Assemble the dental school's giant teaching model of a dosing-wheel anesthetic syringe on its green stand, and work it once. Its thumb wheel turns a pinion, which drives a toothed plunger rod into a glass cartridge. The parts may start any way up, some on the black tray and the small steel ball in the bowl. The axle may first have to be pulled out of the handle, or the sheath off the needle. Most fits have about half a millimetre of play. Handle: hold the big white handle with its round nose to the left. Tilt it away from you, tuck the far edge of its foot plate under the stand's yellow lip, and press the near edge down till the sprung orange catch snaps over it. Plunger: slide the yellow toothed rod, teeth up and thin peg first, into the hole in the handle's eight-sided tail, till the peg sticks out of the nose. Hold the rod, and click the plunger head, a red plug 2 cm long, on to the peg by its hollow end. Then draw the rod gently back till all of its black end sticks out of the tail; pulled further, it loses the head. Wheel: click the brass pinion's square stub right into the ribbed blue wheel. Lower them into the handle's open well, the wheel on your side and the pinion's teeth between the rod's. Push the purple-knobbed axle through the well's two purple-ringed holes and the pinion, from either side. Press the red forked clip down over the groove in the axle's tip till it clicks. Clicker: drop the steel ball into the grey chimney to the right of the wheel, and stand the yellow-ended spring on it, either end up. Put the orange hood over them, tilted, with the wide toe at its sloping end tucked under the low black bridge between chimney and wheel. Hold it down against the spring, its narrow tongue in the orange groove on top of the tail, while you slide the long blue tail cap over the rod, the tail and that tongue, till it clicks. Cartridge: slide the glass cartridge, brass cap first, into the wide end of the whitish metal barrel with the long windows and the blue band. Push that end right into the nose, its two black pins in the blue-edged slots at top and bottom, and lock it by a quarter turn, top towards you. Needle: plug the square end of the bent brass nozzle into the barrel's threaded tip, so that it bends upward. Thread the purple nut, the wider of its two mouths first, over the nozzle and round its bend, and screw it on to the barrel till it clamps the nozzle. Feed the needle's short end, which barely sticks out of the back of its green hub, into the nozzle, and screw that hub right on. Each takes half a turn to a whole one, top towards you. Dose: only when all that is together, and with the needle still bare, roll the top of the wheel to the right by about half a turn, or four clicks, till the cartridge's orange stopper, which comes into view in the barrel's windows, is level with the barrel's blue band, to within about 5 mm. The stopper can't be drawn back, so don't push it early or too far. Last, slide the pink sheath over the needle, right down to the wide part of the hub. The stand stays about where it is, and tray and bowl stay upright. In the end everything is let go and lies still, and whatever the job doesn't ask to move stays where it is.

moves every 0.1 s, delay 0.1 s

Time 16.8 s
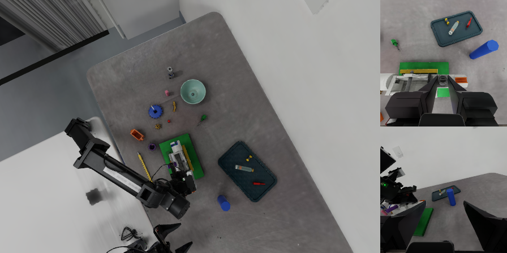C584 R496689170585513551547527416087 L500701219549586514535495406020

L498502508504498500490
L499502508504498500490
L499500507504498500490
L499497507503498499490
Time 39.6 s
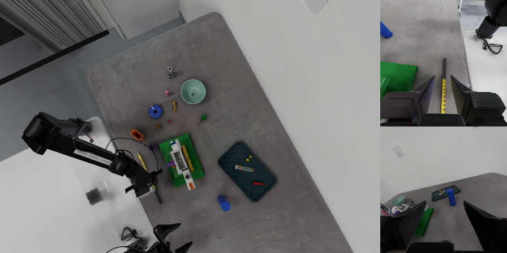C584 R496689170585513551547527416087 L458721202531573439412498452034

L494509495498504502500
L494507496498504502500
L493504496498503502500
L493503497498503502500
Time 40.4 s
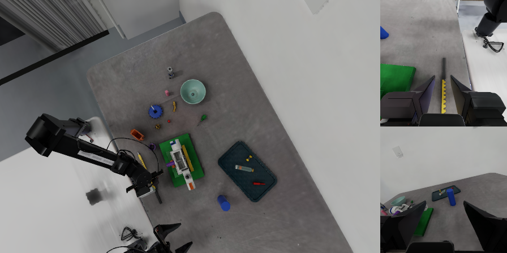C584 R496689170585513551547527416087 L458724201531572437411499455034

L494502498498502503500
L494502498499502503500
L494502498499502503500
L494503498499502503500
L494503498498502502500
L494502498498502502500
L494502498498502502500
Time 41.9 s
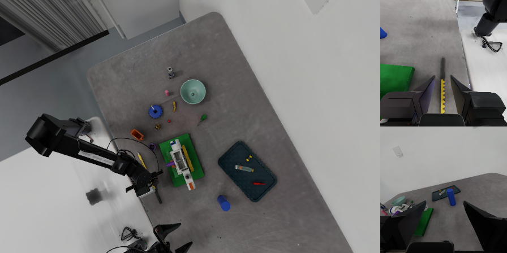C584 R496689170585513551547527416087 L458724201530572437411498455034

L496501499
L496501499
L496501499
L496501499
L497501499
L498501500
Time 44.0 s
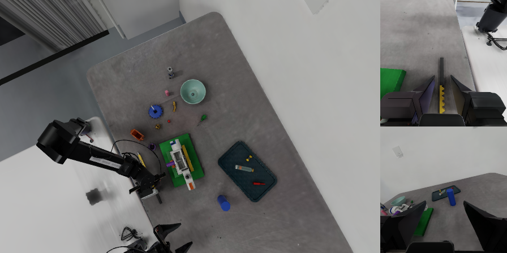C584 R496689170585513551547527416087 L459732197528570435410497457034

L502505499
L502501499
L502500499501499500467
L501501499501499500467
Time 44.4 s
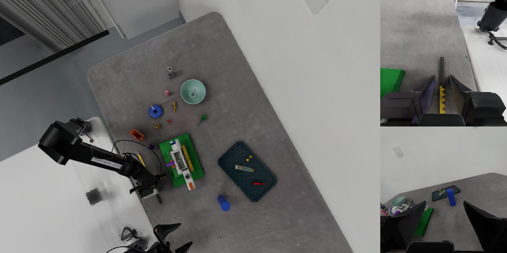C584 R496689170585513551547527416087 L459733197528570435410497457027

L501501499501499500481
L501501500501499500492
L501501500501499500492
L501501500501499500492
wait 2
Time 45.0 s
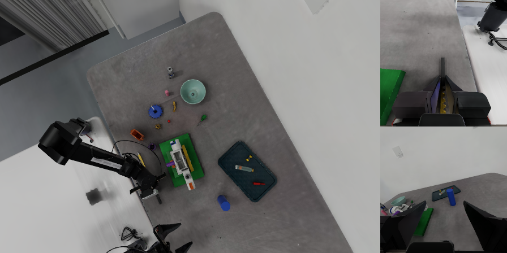C584 R496689170585513551547527416087 L460732196529571435410497457010

hold
hold
hold
hold
R500501501494499499460 L500486501499499503492
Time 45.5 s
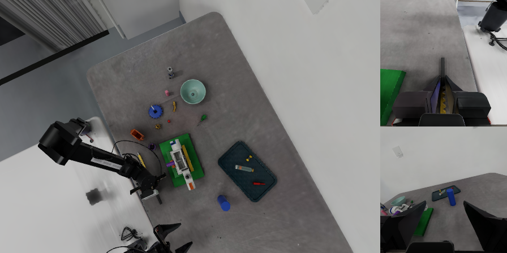C584 R496689170585513551547527416087 L460732196529571436410498457010

R501501502488497499460 L501471501499498505492
R500500502487497498460 L501466500498498505492
R500499503486495497469 L502463499495497508492
R500500503483494498482 L501464500494495514492
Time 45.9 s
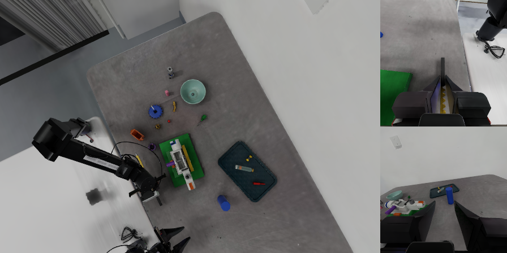C584 R497690170584519552549516414037 L461724196527572436412493454010

R499499503487495498493 L500472500495496511492
R499499503487494498500 L500471500495496512492
R500501503485492498500 L501467500495495515492
R500500502488493498500 L502472500495496511492
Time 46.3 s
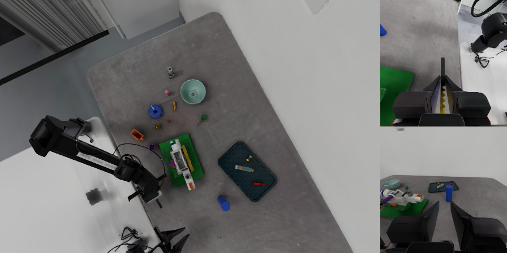C584 R497690171580527553555500417025 L462713196521573435417478448010

R499500503487492497500 L503473500495495512492
R499500504485491497500 L506469501495494515492
R499499503489493498500 L506474500496495511492
R499500503488492498500 L511483501496494512492
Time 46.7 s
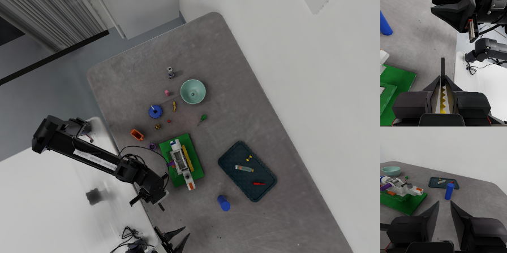C584 R497691172576535555562486423025 L466701197517572432426464443010

R500500504486490498500 L519486501496493515492
R500500505484487497500 L529486501494491516492
R499501505483486496500 L531491502494490517492
R498501505484484496500 L530497501494490517492
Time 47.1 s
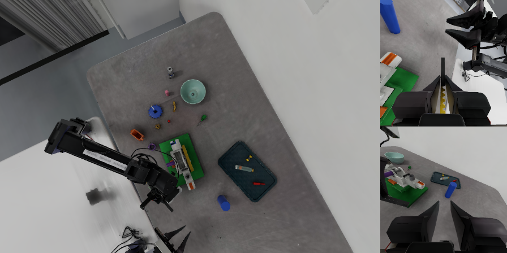C584 R497692173570543557571472435025 L475696197512571431440450438010

R499501505485484496500 L530499501494490517492
R499501505486483496500 L531503501494490517492
R498500505487484496500 L527507501494492516492
R498499504491488497500 L517507501496495513492
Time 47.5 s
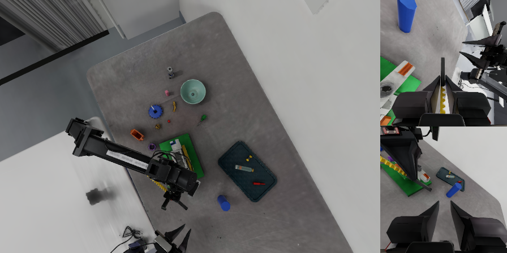C584 R498692174560552560580458456025 L489697197508569428461436434010

R498500504492487497500 L505502500497498507492
R498501505491484497500 L498498499498500503492
R498501506491481496500 L499496498
R497500506491479495500 L499496499
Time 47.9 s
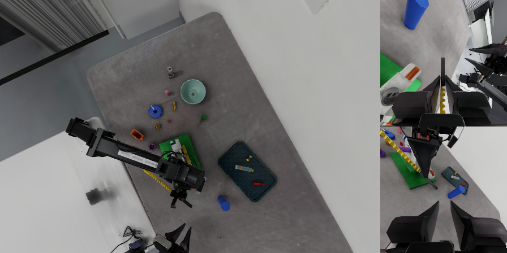C584 R498693175552558563584452475025 L492700198505569428470432433010

R497500506492479495500 L499497499
R497500507493479494500 L499498499
R497501506495478494500 L499498499
R497501506497478494500 L500497498
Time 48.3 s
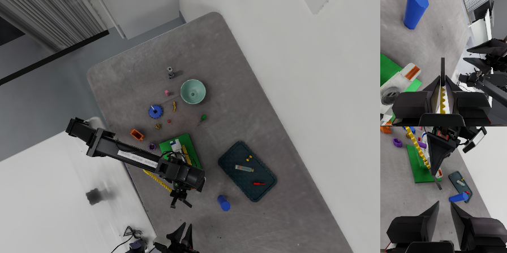C584 R498694177539562568584445502025 L492699198505569428470432433010

R496501506499478494500 L500497498
R496500506500478494500 L500497498
R496499506501478493500 L499497499
R495499507502478493500 L499497499
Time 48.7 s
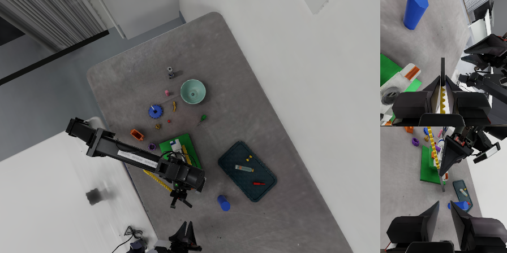C584 R498695178525562574576440524025 L492699198505569428470432433010

R495501509502484495500 L499498498
R496503510502490497500 L499498499
R498503509502494499500 L499498499
R498504508502495500500 L500497498
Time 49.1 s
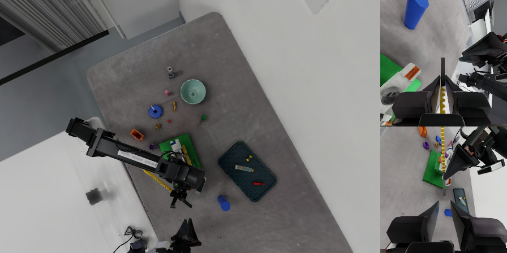C584 R498695181517560578566434536025 L492699198505569428470432433010

R497504508502496501500 L500496498
R497504509502496501500 L500497498
R498504508502496501500 L499498499
R497503505502498502500 L499498499
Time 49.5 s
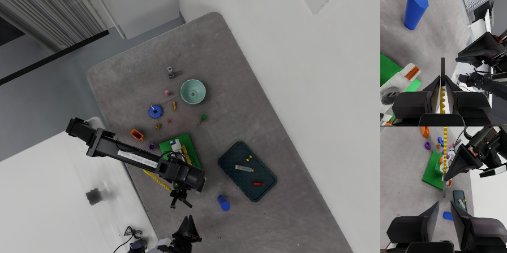C584 R498697183514559579563433539025 L492699198505569428470432433010

R496501503502499502500 L499498498
R496501502502499503500 L500497498
R496500502502499503500 L500497498
R496500502502499503500 L500497498
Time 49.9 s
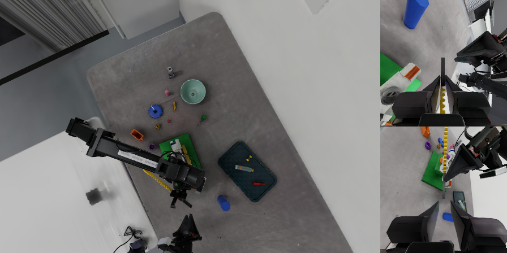C584 R499697184514559580562432539025 L492700198505569428470432433010

R496500501 L500497498
R496500501 L500496499
R496500501 L500496498
R496500501 L500497498
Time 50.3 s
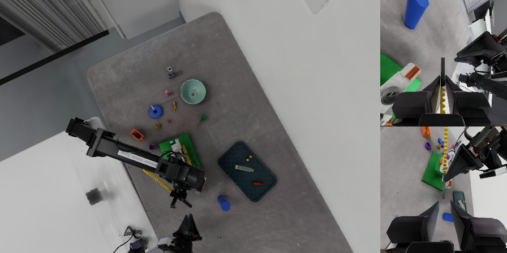C584 R498697184513559580562432539025 L492699198505569428470432433010

R496500501 L499498499
R497500501 L499498499
R498500501 L500497498
R498500501 L500496498
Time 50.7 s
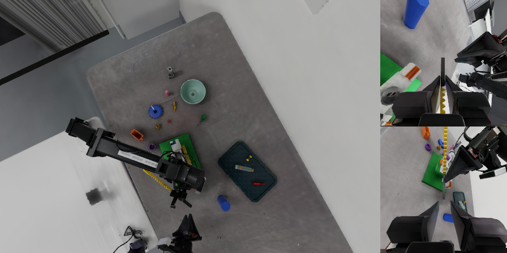C584 R498697184513558580563433539025 L492700198505569428470432433010

R498500501 L500496498
R498500501 L500497499
R498500501 L499497499
R498500501 L499497498
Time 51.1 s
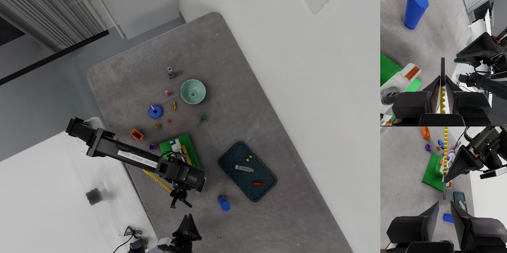C584 R498697184512558581563433539025 L492699198505569428470432433010

L499498498
L500497499
L500497498
L500497499
L499497499
L499497498
L500497498
L500497498
R501506507 L499497499
R502510512 L499498499
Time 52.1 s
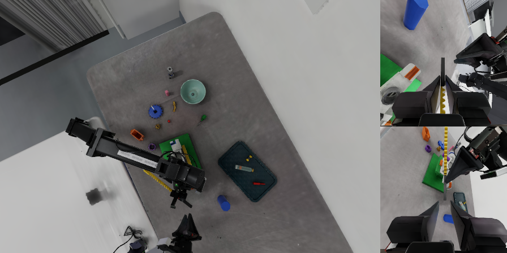C584 R497698185511558581563433539025 L492699198505569428470432433010

R505509511 L499498499
R507508509 L500497499
R506508507500502499500 L500497499
R505507506 L499497498
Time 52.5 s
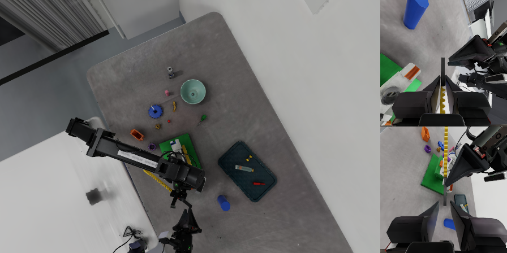C584 R498701189510557582564433539025 L492699198505569428470432433010

R505506505 L499497498
R505505505 L500497499
R505505504 L500497499
R504504504499501500500 L499497498
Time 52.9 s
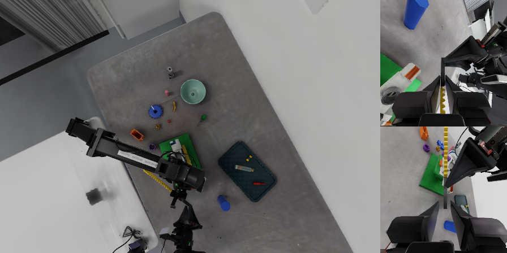C584 R498703191510556582564433538025 L492699198505569428470432433010

R504505504 L499497498
R504504502 L500497499
R504502500 L500497499
R503501499499501498475 L499497498
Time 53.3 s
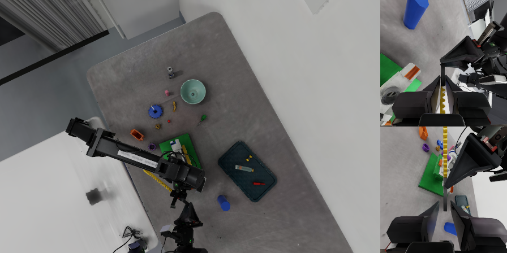C584 R499704193510557582565434538025 L492699198505569428470432433010

R503501499499501498475 L499497498
R503501499499501499488 L500498499
R503501499499501499493 L500497499
R502501499499501499493 L500497499
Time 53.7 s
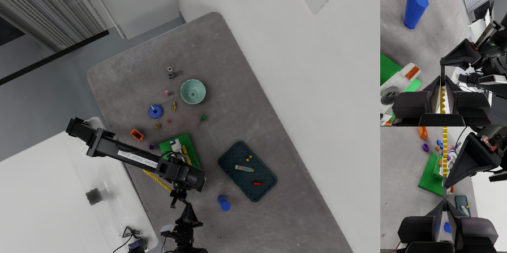C584 R499704193510556582564434538008 L492699198505569428470432433010

R502501499499501499493 L500497499
R503501499 L500497499
R503501499 L500497499
R503501499 L500497499
R503501499 L500497498
R502501499 L500497499
R502501499 L500497499
R502501498 L500497498
R502501498 L500497498
R502501498 L500497498
R502501499 L500497498
R502501499 L500497498
R502501499 L500497498
R502501498 L499497498
R502501498 L499497498
R501501499 L499497498
R501502499 L499497499
R501501499 L499498498
R502501499 L499498498
R501502499 L499497498
R501502499 L499497499
R501501499 L499498499
R501501499 L499498498
R501502499 L499498498
R501502498 L499498498
R501501499 L499498498
R501501499 L499498499498501500514
R501502499 L500498499499501500514
R501502499 L500498499499501499511
hold
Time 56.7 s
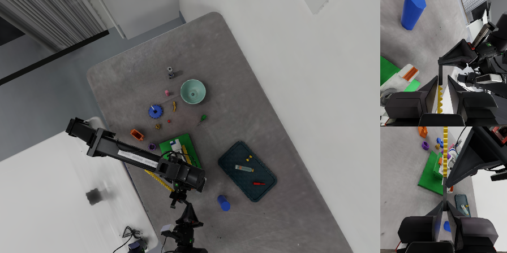C584 R499704193511557581564433538008 L492698197505567426469431435022

L501502501
hold
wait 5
L499493515502498501500
L497486528503497502500
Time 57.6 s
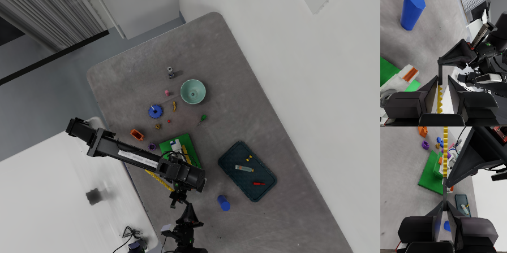C584 R499704193511557581564434538008 L492698197504567426469431435022

L496481536504496503500
L497486525503498502500
L494496525505495505500
L491503530508491508500
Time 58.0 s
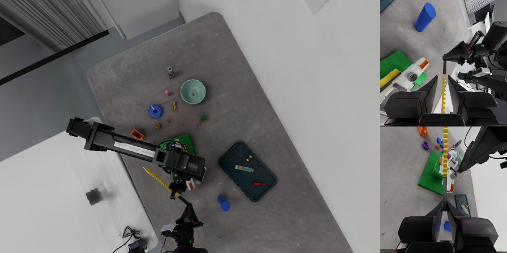C584 R499704193511557581564434538008 L491692208506570429473432432022

L493503531508489508500
L494502534508487508513
L492504536508485509513
L494504528506488507507
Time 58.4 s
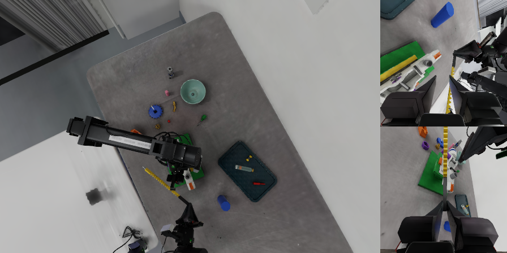C584 R499704193511557581564434538008 L489693219508577436489437423031

L495503529506489507500
L493504533507489508500
L491504535508489509500
L491504537508488509500
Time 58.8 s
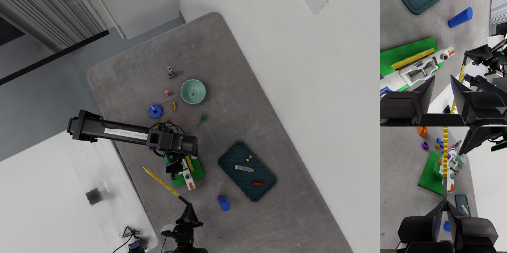C584 R499704193511557581564434538008 L487694231510582444504443418034

L489504538508488510500
L490503536508489510500
L490503536508489510500
L490504537508488510500
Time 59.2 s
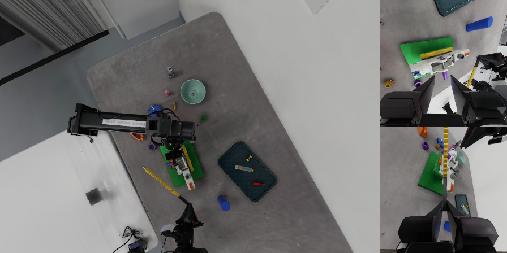C584 R499704193511557581564434538008 L484694244508588453521452415034

L490507535507489510500
L490507536507489511500
L489507537507488511500
L489507536507489511500
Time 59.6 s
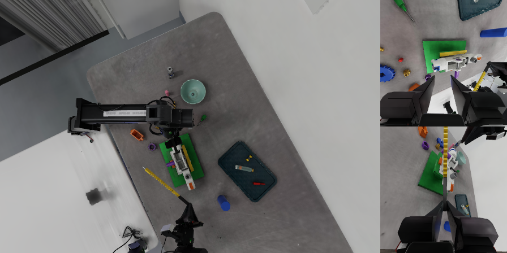C584 R499704193511557581564434538008 L482695257505592461536462415034

L490512534508489511500
L489518533508489512500
L489519532507490511500
L490525529507491511500
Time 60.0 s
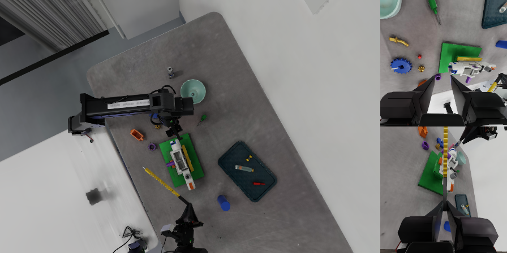C584 R499704193511557581564434538008 L479699270499595469550474418034

L491532525507492512500
L492534522507493512500
L494525517506494509500
L495521512504496506500
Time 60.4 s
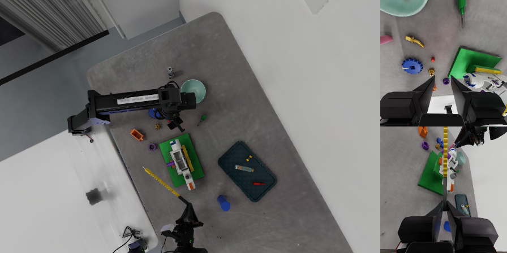C584 R499704193511557581564434538008 L477709278490596476559486421034

L495521508503497505500
L495521507503497505500
L495518506503497504500
L495515505503498504500
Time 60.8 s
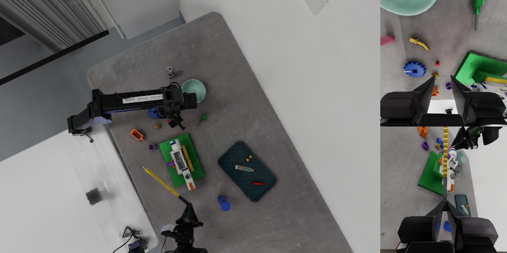C584 R499704193511557581564434538008 L476716281486597478562491422034

L496512505502498504500
L496510504502498503500
L495510504502498504500
L496510504502498503500
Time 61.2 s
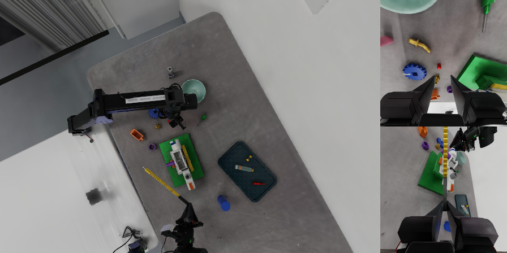C584 R499704193511557581564434538008 L476719282485597479563493423034

L495510504502498503500
L496508504502499503500
L496504503502499503500
L496502502501499503500
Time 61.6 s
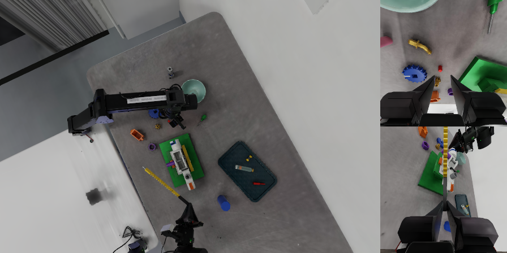C584 R499704193511557581564434538008 L476722282484597480563495423034

L495502502501499503500
L495502502501499503500
L495502502501499503500
L495502502501499503500
L495502502
L495502502
L495502502
L495502502
L495502502
L496502501
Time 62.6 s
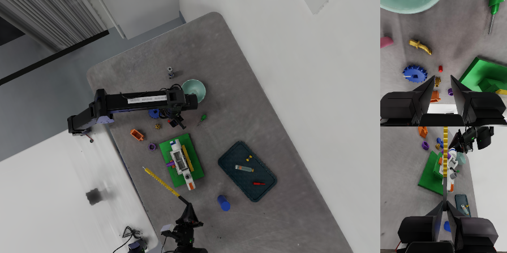C584 R499704193511557581564434538008 L476722283483597481563495423034

L496501501
L496502501
L496502501
L497502501
L497502501
L497502501
L497501501
L497501501
L497501501
L497501501
L497501501
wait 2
